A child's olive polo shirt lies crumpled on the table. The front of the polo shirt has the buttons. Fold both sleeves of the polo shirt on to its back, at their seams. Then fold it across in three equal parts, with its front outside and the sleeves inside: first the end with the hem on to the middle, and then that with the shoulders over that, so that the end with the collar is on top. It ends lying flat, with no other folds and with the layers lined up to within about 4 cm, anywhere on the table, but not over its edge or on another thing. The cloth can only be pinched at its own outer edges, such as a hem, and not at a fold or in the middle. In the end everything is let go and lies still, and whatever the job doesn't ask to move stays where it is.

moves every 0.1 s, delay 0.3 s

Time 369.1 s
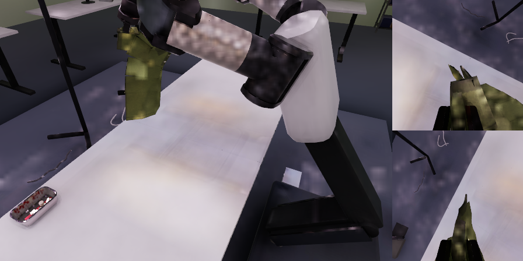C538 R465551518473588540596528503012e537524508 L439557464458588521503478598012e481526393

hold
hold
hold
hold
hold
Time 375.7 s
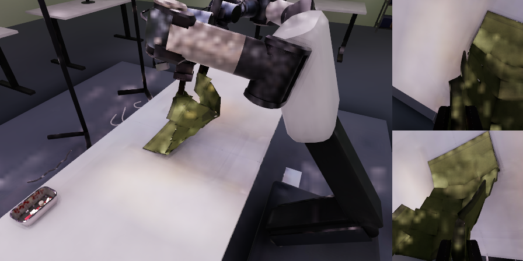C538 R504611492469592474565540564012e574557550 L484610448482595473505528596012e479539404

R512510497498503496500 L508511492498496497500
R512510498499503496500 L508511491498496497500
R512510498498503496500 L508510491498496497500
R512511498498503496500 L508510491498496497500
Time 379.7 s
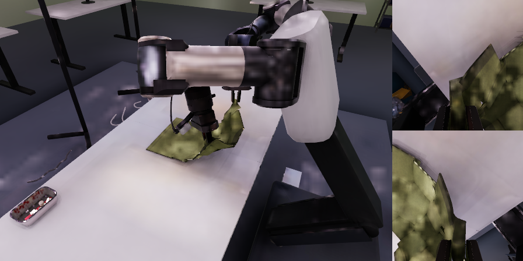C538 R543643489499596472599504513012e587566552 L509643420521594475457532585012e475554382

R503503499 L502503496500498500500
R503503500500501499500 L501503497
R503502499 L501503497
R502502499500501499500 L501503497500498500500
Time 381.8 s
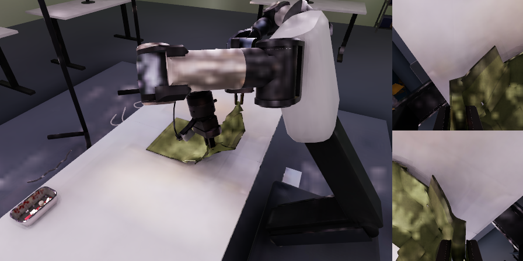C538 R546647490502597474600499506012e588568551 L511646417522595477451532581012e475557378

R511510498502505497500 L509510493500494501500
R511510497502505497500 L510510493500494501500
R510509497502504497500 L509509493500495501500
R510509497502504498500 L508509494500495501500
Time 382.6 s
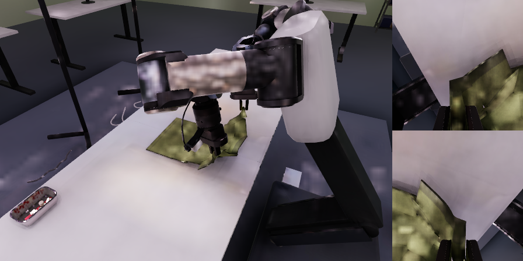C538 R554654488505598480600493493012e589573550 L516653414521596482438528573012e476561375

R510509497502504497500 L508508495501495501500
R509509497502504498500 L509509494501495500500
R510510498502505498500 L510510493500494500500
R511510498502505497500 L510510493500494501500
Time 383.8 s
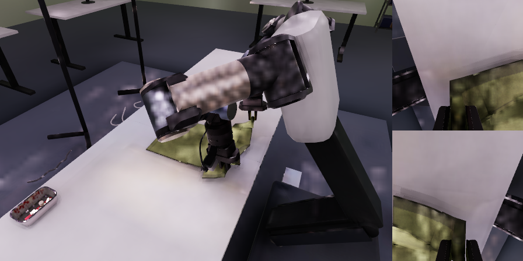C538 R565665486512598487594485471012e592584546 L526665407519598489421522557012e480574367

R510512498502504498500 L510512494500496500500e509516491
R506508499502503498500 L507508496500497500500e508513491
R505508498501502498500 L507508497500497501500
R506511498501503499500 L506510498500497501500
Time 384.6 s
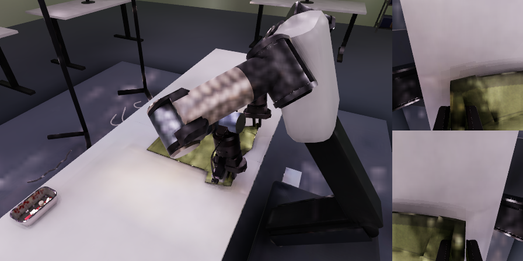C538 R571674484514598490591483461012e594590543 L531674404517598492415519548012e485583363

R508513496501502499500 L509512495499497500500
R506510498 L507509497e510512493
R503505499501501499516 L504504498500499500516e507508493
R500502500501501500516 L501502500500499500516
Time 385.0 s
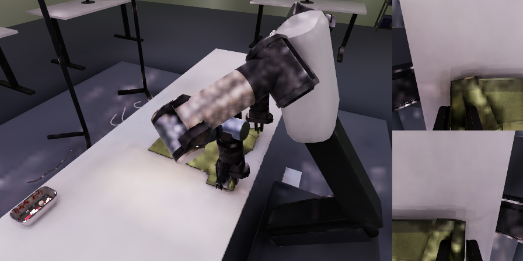C538 R574679483515598491589483457012e596594540 L534679403516598492412517545012e487587363

R500500500500500500510 L500500500500500500510
hold
hold
hold
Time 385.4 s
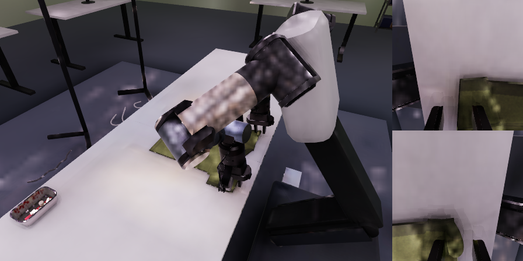C538 R575681482515598492588483456026e596595539 L535681402516598492412518544026e489589361

hold
R495486504500500500505 L495486502500500500505
R490472507500500500505 L489472504500500500505
R480466514 L477465508
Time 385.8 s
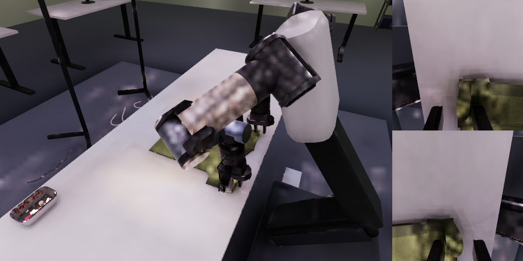C538 R576681482516598492588482456026e596595540 L535681402516598492412518544027e489589361

R475466518 L470465510
R468466523 L462466513
R465465525 L459466514
R477479516 L474479510
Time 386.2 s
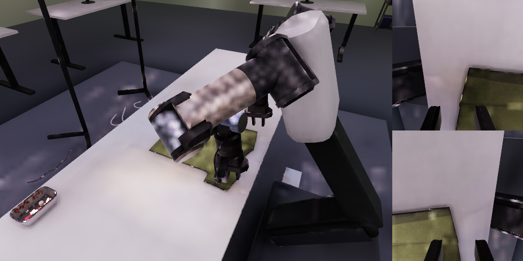C538 R571670485517598491588481456030e593589543 L530670403517598491412519544031e486581360

R491494506 L490493505
hold
hold
hold
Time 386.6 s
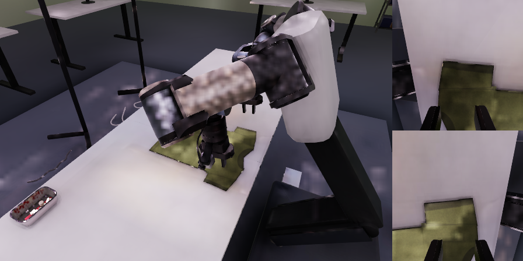C538 R561659492515598492588483457030e589581547 L518660407516598492412518544031e482570359

R500502501500492501500 L498502500501507500500
R499505502500485502500 L497504500502516501500
R498505502500482502500 L497506499502519501500
R497505501499482502500 L499506499502519501500
R497505501499481502500 L498506500502518501500
R497505502499481502500 L498505500502518500500
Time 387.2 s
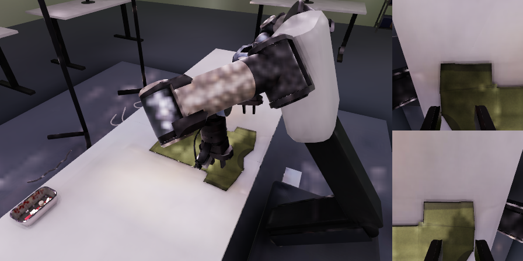C538 R561661493515599494594484470030e588581547 L518660407514599492419516557031e482570360

R498505502499482502500 L498505500502519500500
R498506502500482503500 L498506500502519501500
R497506501500482503500 L498506500502518501500
R497505500499482502500 L498506499502518501500
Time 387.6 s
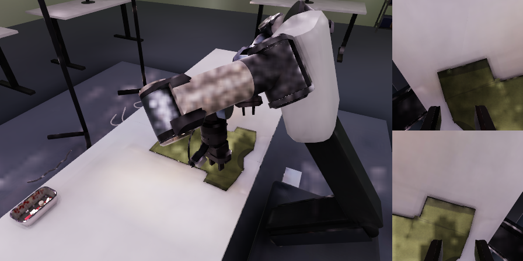C538 R561663493514599496599486498030e587581547 L517662407511599491438513577031e481571362

R497505501499482502500 L498506500502519501500
R498505501499482502500 L498505500502519500500
R498505501499481503500 L498505500502519500500
R497505501499481503500 L497506499502518501500
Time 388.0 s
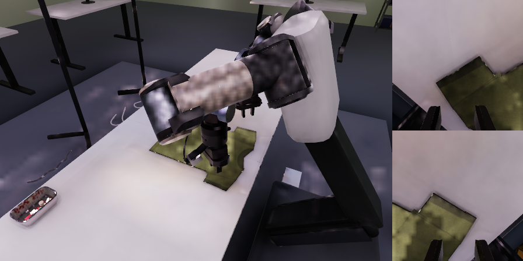C538 R560665494512599499596489524030e585582547 L516665407507599492461510592031e481571363

R498505502500482502500 L498506500502519501500
R497505502500483502500 L498505500502518501500e503506496
R498503501500489502500 L499503500501510500500e504507494
R498503501500490502500 L500504499501509500500
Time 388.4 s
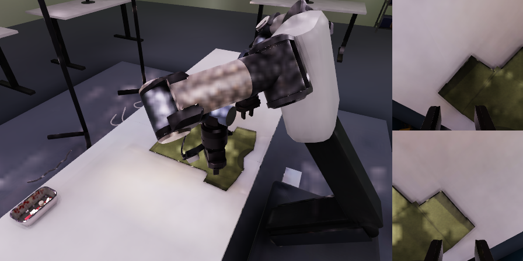C538 R560667494508600500586493550030e584581547 L515667407504600494488507599031e481571364

R498503500499487501500 L498504499501512501500
R498503501499489501500 L499504498501511500500
R498503502500490502500 L499504500501511500500
R498503502500490502500 L498503500501511501500e503505495
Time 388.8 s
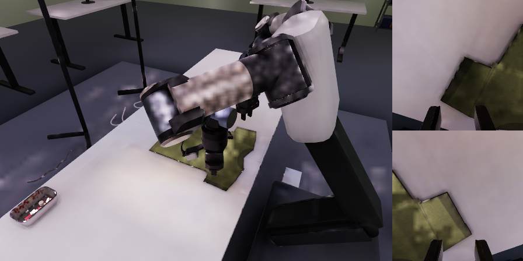C538 R559669494506600501575495566030e584581547 L514668407502600495507505600031e481573363

R498503501499490501500 L499503500501510501500e504506493
R498502501500492501500 L500503499501507500500
R499502502500493501500 L499503499501507500500
R499502501500492501500 L498503499501508500500
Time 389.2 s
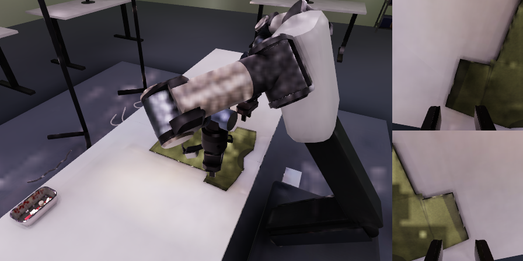C538 R559670494504600501564497577030e583580547 L514669407501600496523503597031e482574362

R498502501500491501500 L498503499501509500500
R498503501500491501500 L498503500501508501500
R498502501500494501500 L499502499500506501500e503504495
R498502501500494501500 L499502499500507500500e504505494
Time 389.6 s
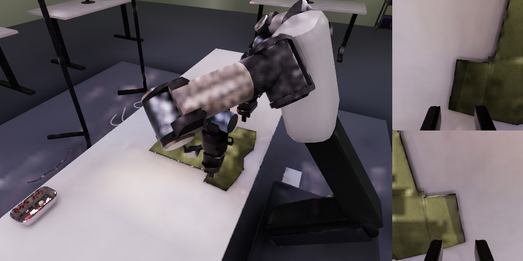C538 R559671495503600501555497584030e583580547 L514670407501600498535501594031e482574361

R498502501499492502500 L499503500501507500500
R498502501499492502500 L499503499501507500500
R499502501500492501500 L499503499501508500500
R498502501500493501500 L499503498500507500500
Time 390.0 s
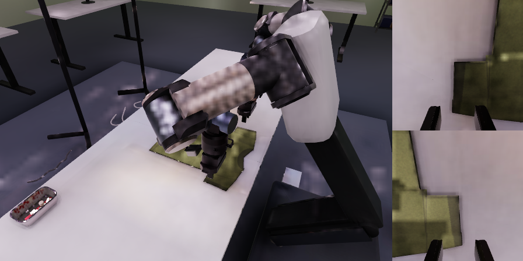C538 R558671495502600501545499589030e583580547 L513671407500600499545501589031e483575360

R498501501500497501500 L499501499500504501500
hold
hold
hold
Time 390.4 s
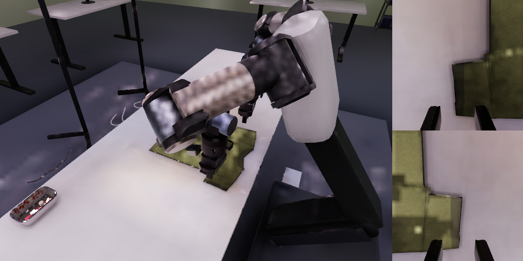C538 R558672495500600500536500593030e583579547 L513672406500600500553500585031e483575360

hold
R499505500 L500505500
R499509499500501500500 L500509500
R500510498 L501511500
R500509499500502500500 L501510500
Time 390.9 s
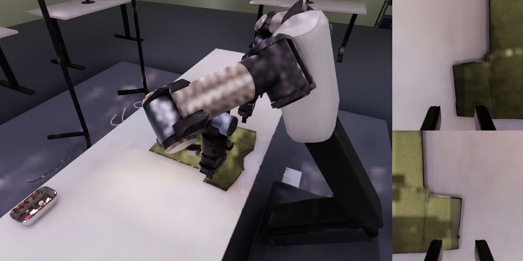C538 R558673495500600500536500593030e583579547 L513672406499600500554500584031e483575360

R500506499 L501506499
R501505499 L501505499e505506495
R500506499 L501506500e505508495
R501507499500501499500 L500506501
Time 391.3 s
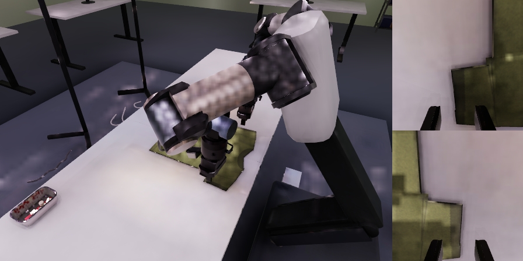C538 R557676495500600501538499592030e582581546 L513676407499600500554500584031e484577361

R500506499 L499506501
R500505499500502500500 L500506501
R501505499 L500505500
R501504498 L500503500
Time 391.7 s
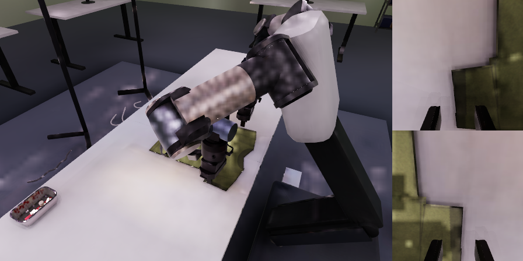C538 R557678495500600501539499592030e582583546 L513678406499600500554500584031e485580360

R501504499 L500503500
R501504499 L501504500
R501503499499501500500 L501504500
R500503499 L501504500
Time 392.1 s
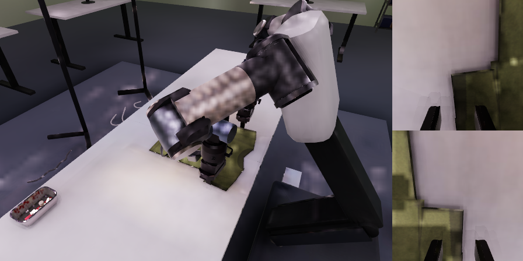C538 R557680495500600501540499592030e582584545 L513680407499600500554500584031e485581360

R500503501 L500503500
R500503500 L500503499
R501503499500501500500 L501503499
R500503499 L501503499
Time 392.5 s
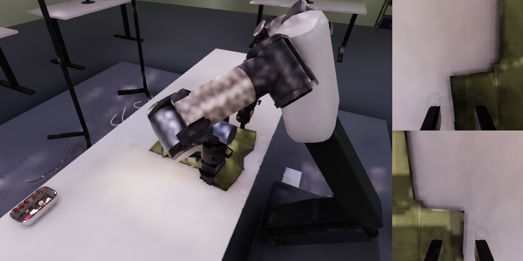C538 R557681495500600500541500591030e583585545 L513681407499600500554500584031e485581360

R500503499 L501503500
R500502499 L500503500
R500502499 L501503500
R500503499 L500503499
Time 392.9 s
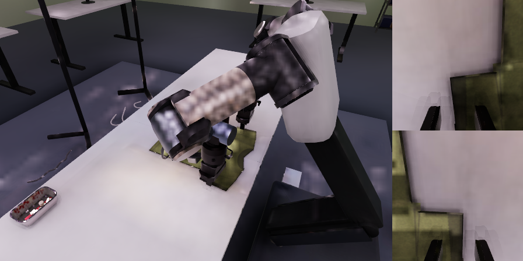C538 R557682495500600501542500591030e583585545 L513682407499600500554500584031e486582360

R501503499 L501503499
R501503499 L500503500
R501502500500500499469 L501502500500500499469
R501501499500500500469 L500501500500500499469e503503496
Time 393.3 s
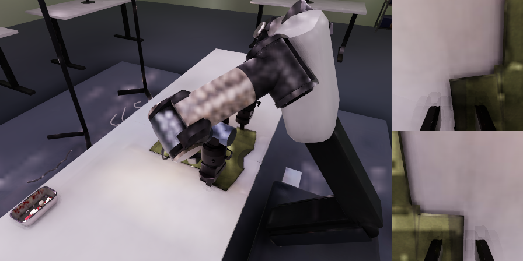C538 R557683495499600500542500591030e582586544 L513683407499600500554500584031e486583361

R500500499500500500482 L499501499499500500482e503503496
R501500499500500500489 L500501499500500500488
R501500499500500499489 L500500499500500500488
R500500499500500500489 L500500499500500500488
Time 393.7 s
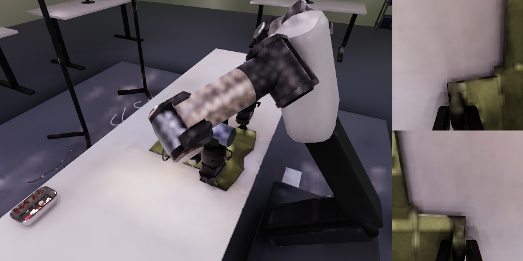C538 R557683495499600501542500591012e582586544 L513683407500600500554500584013e486583360

hold
hold
hold
hold
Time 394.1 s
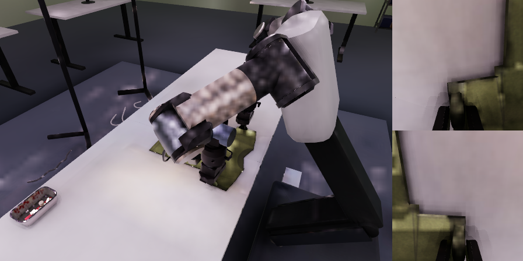C538 R557683495500600501542499591012e582586544 L513684407500600500554500584013e487583360

R501483495500500500507 L503482503500500500507
R501465490 L507465506
R495460483 L510460518
R491464478 L512463523
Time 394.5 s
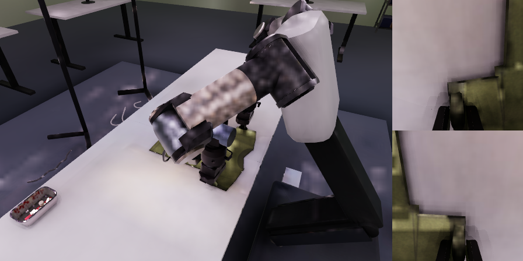C538 R557682494500600501542499591012e582586544 L514682406500600499554500584013e486583360

R491478479 L511476522
R492489484 L508489518
R495494488 L507494514
R494494487 L508493515
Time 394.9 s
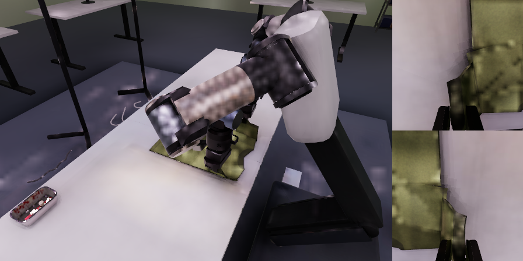C538 R556668487500600501542499591012e578584544 L518668411500600499554501584013e484580363

R494494487 L507493515
R494494489 L506494513
R494499490 L505499513
R493503489 L506502514
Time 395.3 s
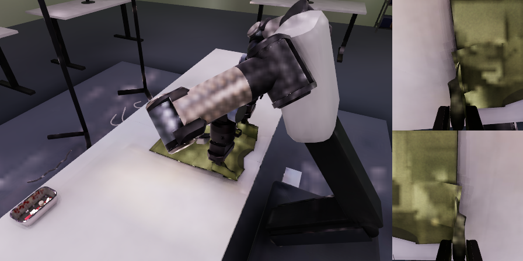C538 R554666482500600501542499591012e574586541 L521666416500600499554501584013e483583368

R493504488 L506504515
R493504488 L506504516
R493505488 L506504516
R493505488 L506503516
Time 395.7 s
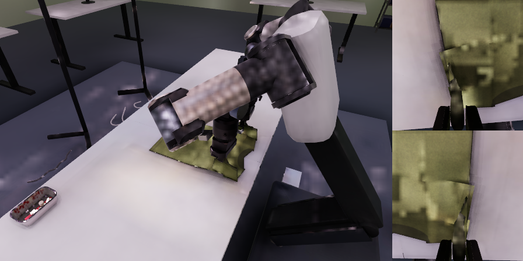C538 R552666477500600501542500591012e570589538 L523666421500600499554500584013e483586373

R495503493 L504501510
R498501498500500500516 L501500505501500500515
R499500500500500500516 L500500503501500500515
R499500500500500500510 L500499503500500500510
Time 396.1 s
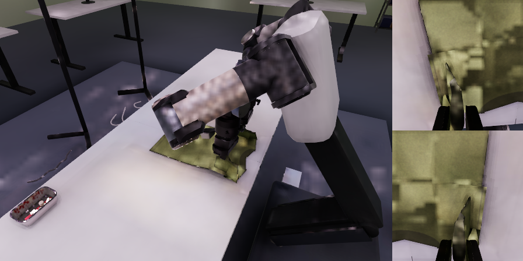C538 R550667473500600500542500591012e567593534 L526667425500600499554501584013e484589378

L500499503
L500499503
hold
hold
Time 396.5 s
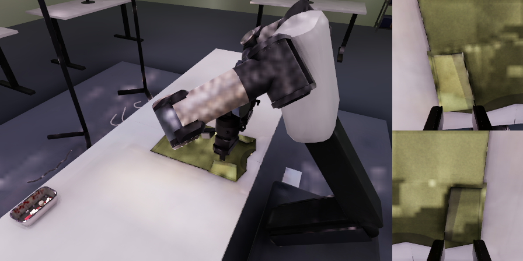C538 R549667472500600501542500591026e566593534 L526667426500600499554501584027e484589379

R500480500500500500505 L500480501501500500505
R500460500500500500505 L500460501500500500505
R497451500 L498451502
R498451501e479469506 L498451502
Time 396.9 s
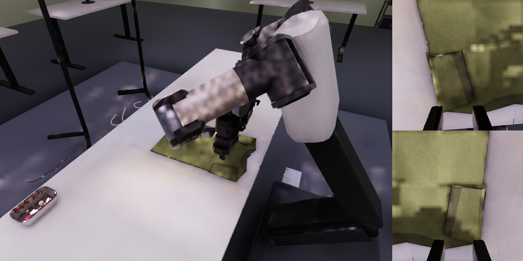C538 R550666472500600501542499591027e565592534 L526666426500600499554500584028e484588380

R498471501e484477504 L498471501
R496491501 L498491501e496490503
Le498495501
hold
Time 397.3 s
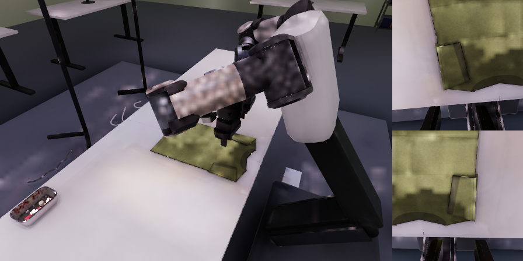C538 R550649472500600500542500591030e560584536 L526648427500600499554500584032e480581382

L501501498
L501501498
hold
hold
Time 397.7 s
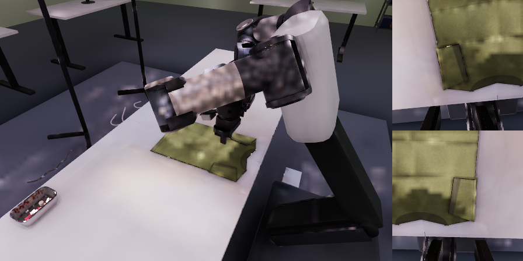C538 R549647472500600500542500591030e559582536 L526647427500600500554500584032e479579383

hold
R495501503500503500500 L495502502501496500500
R490503506500506501500 L490503505501493500500
R487504507500508501500 L486504507501492500500
R488505507499508501500e501492505 L486504507501492500500
R489504507499508501500e501491505 L487504506501492501500
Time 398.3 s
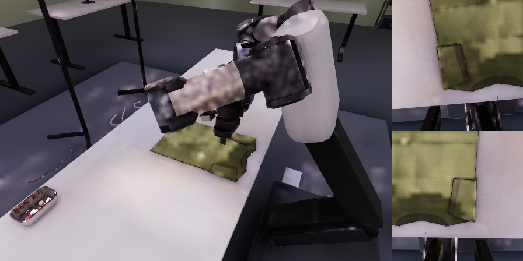C538 R548648473500600500544500590030e559582536 L525648427500600500551500586032e479579382

R488503508500507501500 L487503506501492501500
R488504507500507501500 L487503507501492500500
R487504507500508501500 L486504507501491500500
R488504507500508501500 L486504506501491500500
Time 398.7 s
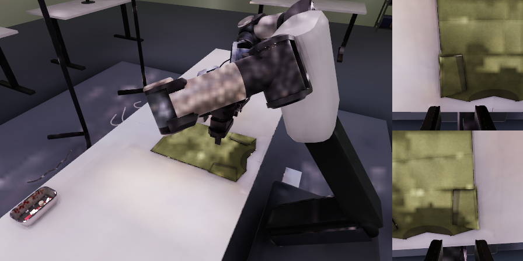C538 R543650475498600499554501584030e560580538 L520650429499600501542500591032e479578379

R488504507500507501500 L487503506501492500500
R488504507500507501500 L487503506501492500500
R488504507500508502500 L487504507501492500500
R488504507500508502500 L486504506501492501500
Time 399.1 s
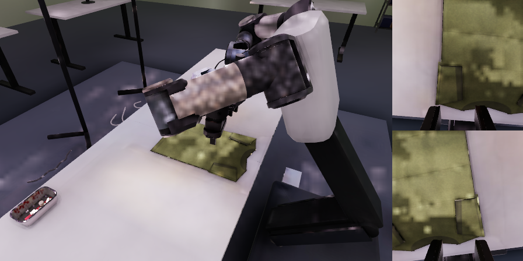C538 R538651478497600500562502578030e561579539 L515651431499600502531499595032e479578377

R488504507499508501500 L487504506501492501500
R488504507499507501500 L487503506501492500500
R489504507500507501500 L487503507501492500500
R488504507500507501500 L486503507501492500500
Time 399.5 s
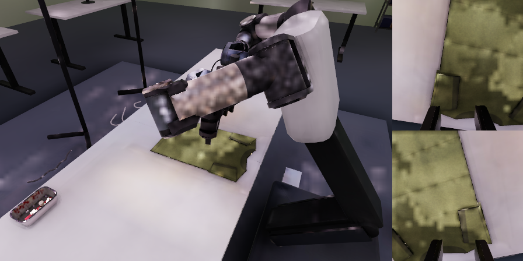C538 R533653480495600499570504571030e562580539 L510653433499600502520498598032e480578376

R487504507500508501500 L487504507501492500500
R487504507500508501500 L487504507501491501500
R489504505499507501500 L488503506501492500500
R489504506499507501500 L488503507502493500500
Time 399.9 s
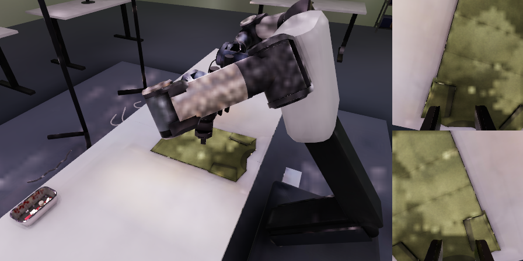C538 R528654483494600500577505563030e562580539 L504654436498600503509497600032e480578376

R488504507500507501500 L487503507501492500500
R487504507500508501500 L486504507501491501500
R487504506499508501500 L487504508501492500500
R489504506500507501500 L488503507501493500500e499498503
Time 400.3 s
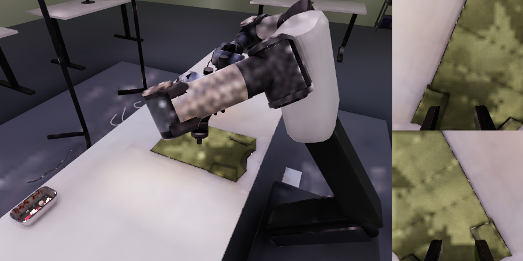C538 R523656486492600500583507555030e563580539 L500656438497600504498496600032e480579376

R489504506500507501500 L487503507502492500500
R488504506500507501500 L487503507501492501500
R487504507499507502500 L486503506501492501500
R488504506499507502500 L487503508501492500500
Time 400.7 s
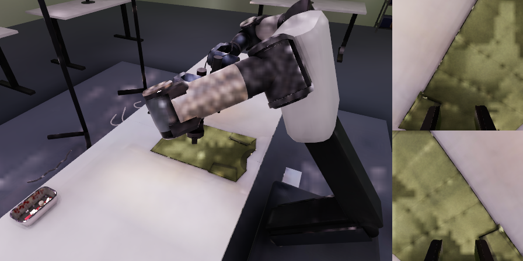C538 R518658488491600500589508545030e562581539 L495658440497600505486495599032e480579377

R489504507500507501500 L487503507501492500500
R488504506500507501500 L488503507501493500500
R487504506500508501500 L488503507502492500500
R487504507500508501500 L488504508502492500500
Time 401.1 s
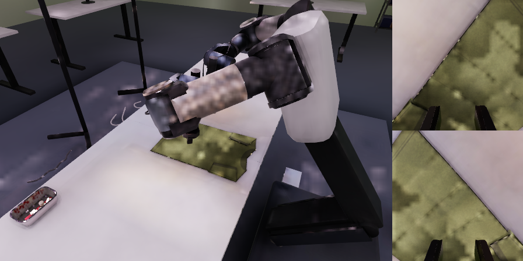C538 R513659491489599500593510536030e562582538 L489659442495600505475494597032e480579378

R487504507499507501500 L487504507501492500500
R489504506499507501500 L488503507501492501500
R490504506500507501500 L488503507501492501500
R488504506500507501500 L487503508501493500500
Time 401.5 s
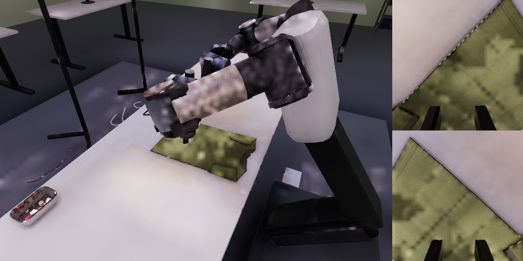C538 R508661493488599501596511526030e561583537 L484661444495600506464493593032e480580379

R487504507500507502500 L486503508501492500500
R487504507500508502500 L487503508502492500500
R488504506500507501500 L488502508502493500500
R488504506499507501500 L488503507501492500500
